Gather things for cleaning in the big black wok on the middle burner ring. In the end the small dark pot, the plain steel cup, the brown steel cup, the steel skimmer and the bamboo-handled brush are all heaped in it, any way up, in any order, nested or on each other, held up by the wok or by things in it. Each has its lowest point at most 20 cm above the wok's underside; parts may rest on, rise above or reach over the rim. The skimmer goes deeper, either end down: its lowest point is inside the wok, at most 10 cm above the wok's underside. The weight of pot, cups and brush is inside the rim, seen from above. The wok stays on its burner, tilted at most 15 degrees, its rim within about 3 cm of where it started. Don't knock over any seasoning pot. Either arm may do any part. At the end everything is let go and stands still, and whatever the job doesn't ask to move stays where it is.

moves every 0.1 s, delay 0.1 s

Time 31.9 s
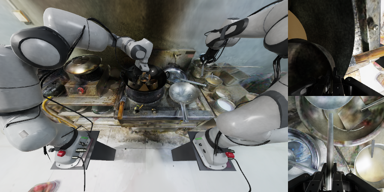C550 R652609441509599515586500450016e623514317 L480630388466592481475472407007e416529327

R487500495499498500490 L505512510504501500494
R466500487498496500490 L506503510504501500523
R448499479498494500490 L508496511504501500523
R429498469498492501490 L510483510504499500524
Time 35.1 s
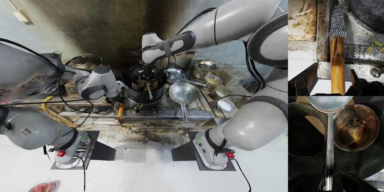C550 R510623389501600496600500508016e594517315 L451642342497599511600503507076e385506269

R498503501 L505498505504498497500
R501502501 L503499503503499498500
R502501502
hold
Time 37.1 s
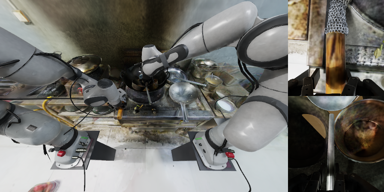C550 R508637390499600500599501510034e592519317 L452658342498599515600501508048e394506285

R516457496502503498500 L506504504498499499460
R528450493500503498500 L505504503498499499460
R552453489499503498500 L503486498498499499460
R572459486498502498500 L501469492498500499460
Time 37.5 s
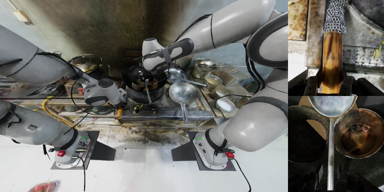C550 R511624391499600503600501509035e595515312 L453658343499599515600500509043e394506283

R590470482 L495441490499499500490
R600478478 L487417491502499501490
R604484474 L484403498504498501490
R604487472 L481401501504496500490
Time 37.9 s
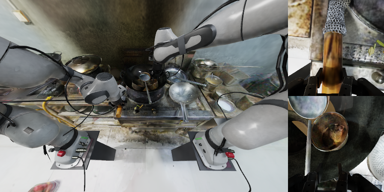C550 R535615391499600502600500509035e604509299 L453644341498599512599501512043e388507271

R596489471 L481417502503496500490
R587490472 L484433502501497499490
R570493474 L492458498
R556495476 L497476495
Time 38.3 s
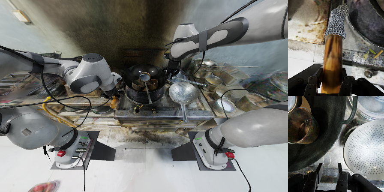C550 R561610388500600502600500509035e612505286 L448623345496598517598501518043e378510254

R536499479 L499488492497501499490
R521502481 L500492492496502499490
R511504484 L500492492497502499490
R507505486 L501492494498502498490
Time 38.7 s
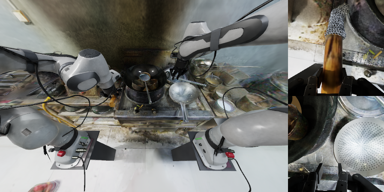C550 R568609386500600503600500509035e615505280 L448622344496599515598501517043e376511252

R506505487 L501493495
R506505488 L500495496
R506503490 L500498498
R504501493
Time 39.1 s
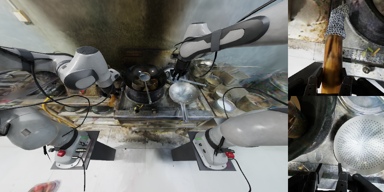C550 R569610384500600501600500508035e615505278 L449620343498599514599500516043e375511251

R502500496 L499502500
R500500498 L498503500
L498503500
L499502500
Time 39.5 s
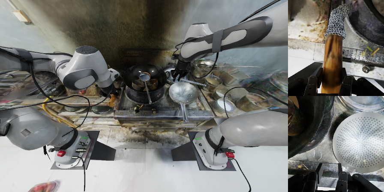C550 R570610383500600501600500508035e615505277 L448620343498599514599500516043e374511250

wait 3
L502484503501499501490
L504467505503498501490
L512452514504497502490
L519443524506495503490
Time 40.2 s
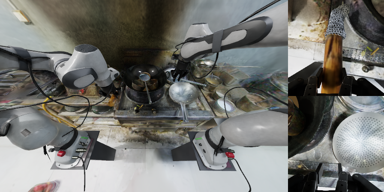C550 R570610383500600501600500508035e615505277 L450615343498599515599500516043e375512250

L529452543508493504490
L539467557509492505490
L549491568508492506490
L558510574506492506490
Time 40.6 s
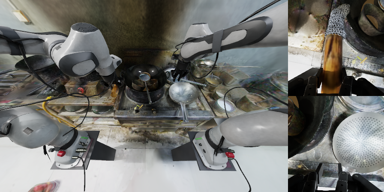C550 R570610383500600501600500508035e615505277 L457601355494597525598500521043e381510255

L565524580505492504490
L570531583504493502490
L571534584503493500490
L571536584503493498490
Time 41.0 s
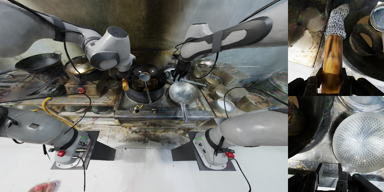C550 R570610383500600501600500508035e615505277 L471606375485593533596506527043e393507280

L565540583503493497490
L558543581502493497490
R499499501 L546546568502493498490
R499499502 L536548556502493499490
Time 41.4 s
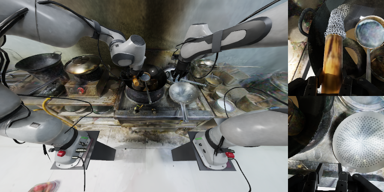C550 R570610383500600501600500508035e615505277 L486619399485592537595503531043e401515312

L527548539502494500490
L521546528502496500490
L515537518502497500490
L512529513502497499490
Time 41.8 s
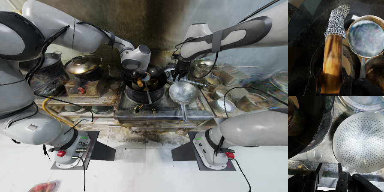C550 R570610383500600501600500508035e615505277 L490631405483592536594505533043e406522324

L510517511502498499490
L509510509502498498490
L506509508502498499517
L505509508502498499517
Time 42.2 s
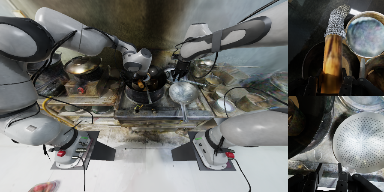C550 R570610383500600501600500508035e615505278 L491634406483592536594505533045e407524327

L505493508502498499517
L505476507501498499511
L499459497
L491446485
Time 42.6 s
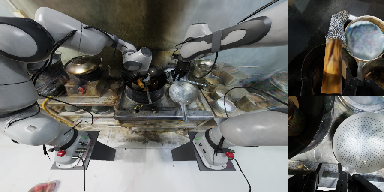C550 R570610383500600501600500508035e615505278 L492630408484591537594503534060e407523325

L480443471
L471444462
L466457461
L465469464
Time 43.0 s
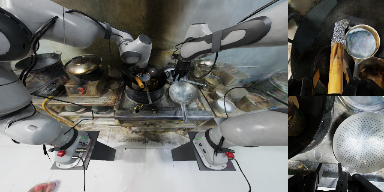C550 R570610383500600501600500508035e615505278 L489612402485592537594501535060e403517316

L471485473
L479496482
L486503488
L492506492
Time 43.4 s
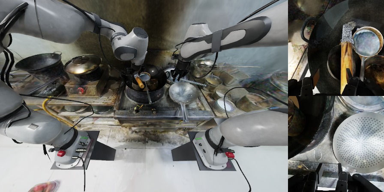C550 R570610383500600501600500508035e615505278 L484607397483591538594503535060e400512307

L494506493
L496504494
L497502495
L498500497
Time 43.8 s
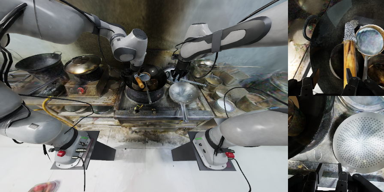C550 R570610383500600501600500508035e615505278 L482609395483591536594504535060e400511306

hold
hold
L502500501
L502500501
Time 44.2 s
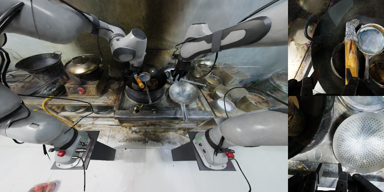C550 R570610383500600501600500508035e615505278 L482608395483591537594504535060e399511305

L502501501
hold
hold
hold
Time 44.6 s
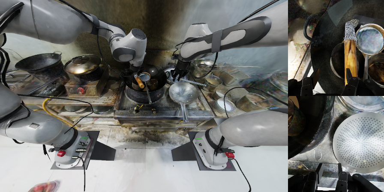C550 R570610383500600501600500508035e615505278 L482608395483591537594503534060e399511305

hold
hold
hold
hold
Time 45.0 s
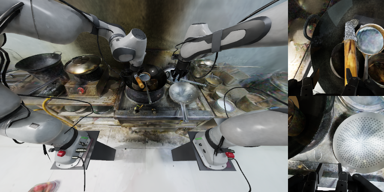C550 R570610383500600501600500508035e615505278 L482608395483591537594503534060e399511305

hold
hold
hold
hold
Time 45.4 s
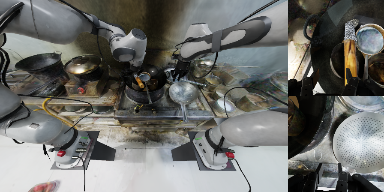C550 R570610383500600501600500508035e615505278 L482608395483591537594503534060e399511305

hold
hold
hold
hold
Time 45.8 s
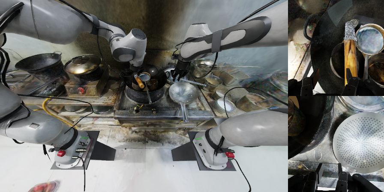C550 R570610383500600501600500508035e615505278 L482608395483591537594503534060e399511305

done
